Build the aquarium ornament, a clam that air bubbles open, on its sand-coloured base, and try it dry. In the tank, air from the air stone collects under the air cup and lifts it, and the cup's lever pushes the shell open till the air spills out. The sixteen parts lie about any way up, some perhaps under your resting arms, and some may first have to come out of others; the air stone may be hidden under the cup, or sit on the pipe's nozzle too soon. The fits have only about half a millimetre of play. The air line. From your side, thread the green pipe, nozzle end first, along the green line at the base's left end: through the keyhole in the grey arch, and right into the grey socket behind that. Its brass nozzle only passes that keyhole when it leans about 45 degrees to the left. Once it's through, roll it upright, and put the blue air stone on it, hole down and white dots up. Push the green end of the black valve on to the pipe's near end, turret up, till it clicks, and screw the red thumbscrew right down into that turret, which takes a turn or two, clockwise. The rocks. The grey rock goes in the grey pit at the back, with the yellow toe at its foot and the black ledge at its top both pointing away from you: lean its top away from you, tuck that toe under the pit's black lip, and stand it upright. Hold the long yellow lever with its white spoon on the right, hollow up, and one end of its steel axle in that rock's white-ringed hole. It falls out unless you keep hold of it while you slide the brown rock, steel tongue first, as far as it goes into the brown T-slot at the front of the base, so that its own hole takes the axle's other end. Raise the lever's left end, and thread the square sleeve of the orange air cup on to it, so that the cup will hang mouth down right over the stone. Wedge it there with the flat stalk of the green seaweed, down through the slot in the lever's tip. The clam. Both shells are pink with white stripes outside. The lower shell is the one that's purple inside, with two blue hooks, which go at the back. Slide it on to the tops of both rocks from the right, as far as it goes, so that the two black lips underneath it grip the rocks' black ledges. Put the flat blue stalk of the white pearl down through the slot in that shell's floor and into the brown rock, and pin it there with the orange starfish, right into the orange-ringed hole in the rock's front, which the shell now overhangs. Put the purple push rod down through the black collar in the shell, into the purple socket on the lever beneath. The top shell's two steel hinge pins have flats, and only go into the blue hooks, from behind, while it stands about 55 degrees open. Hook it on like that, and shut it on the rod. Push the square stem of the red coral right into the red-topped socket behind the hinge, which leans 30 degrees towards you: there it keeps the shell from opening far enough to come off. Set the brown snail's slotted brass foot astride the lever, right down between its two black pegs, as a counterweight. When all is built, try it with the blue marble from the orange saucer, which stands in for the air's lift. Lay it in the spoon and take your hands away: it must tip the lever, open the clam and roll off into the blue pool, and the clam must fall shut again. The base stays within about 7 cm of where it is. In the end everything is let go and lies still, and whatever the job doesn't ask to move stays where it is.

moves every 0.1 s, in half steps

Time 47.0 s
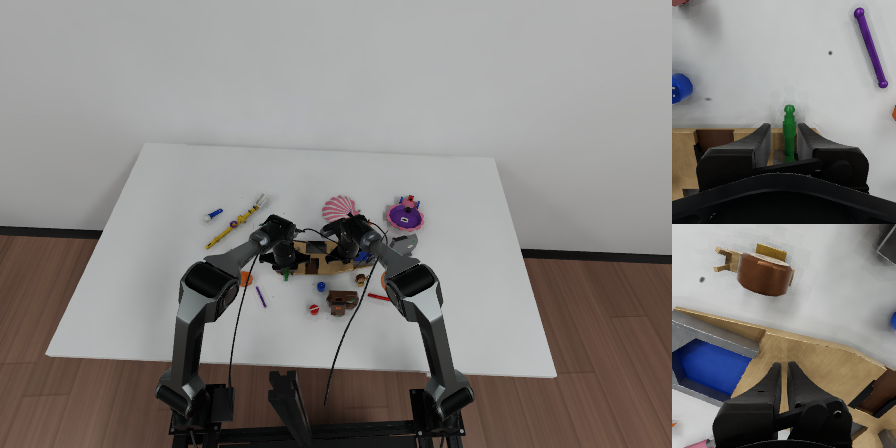C555 R516753393494599512411500454004 L472751383500600500400500501021

R615412420510520502500 L617476458524510502521
R624418420516522504500 L624486453527510500521
R623422422523526506500 L606496459525506498511
R623424422529526507500 L592502466522506495500
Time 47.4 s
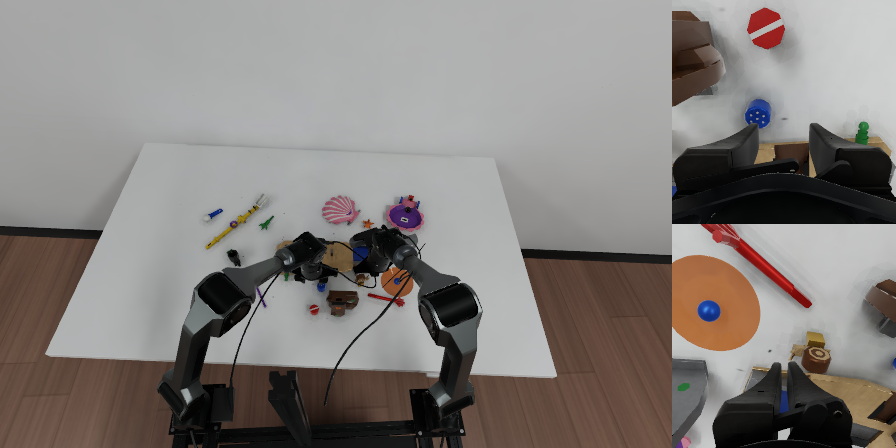C555 R536743378495598518407502464004 L491749375500599513400499508041

R621426422535530508500 L555522486515502495500
R621428424539532507500 L524540504509500498500
R618430425546534507500 L506536508
R616432427550538506500 L500526508
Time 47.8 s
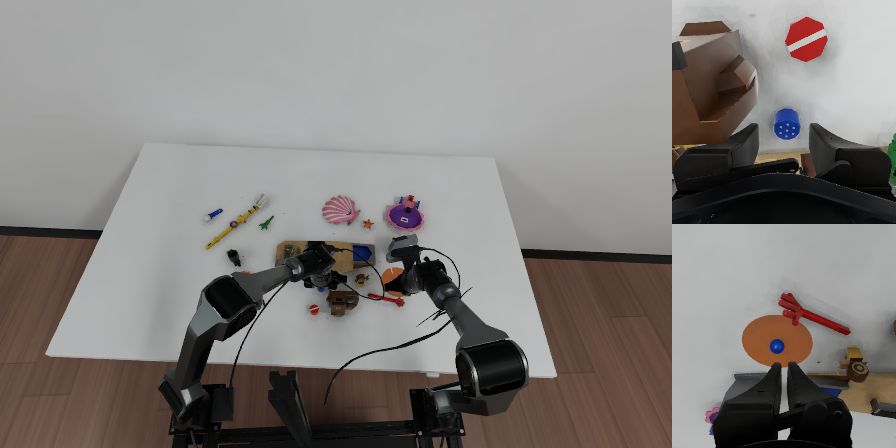C555 R556734363497593537402504482004 L496753373503598517400501509041

R613434430556540505500 L499514506
R611436432559544502500 L499508506
R605438436562546498500 L499508506
R601442437563548496500 L499508506
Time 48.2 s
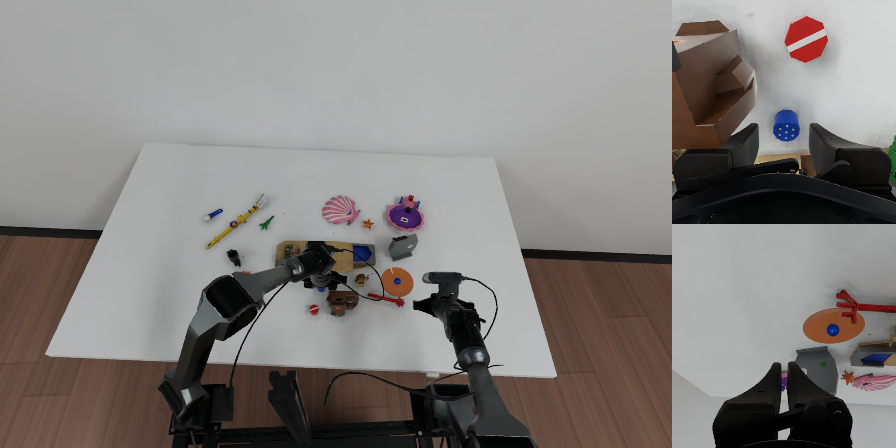C555 R572727352507580559400505505004 L496753373502598517400501509041

R589446447557544493500 L499508504
R577450452552540490500 L499504504
R545460474535524492500
R523472489522512495500
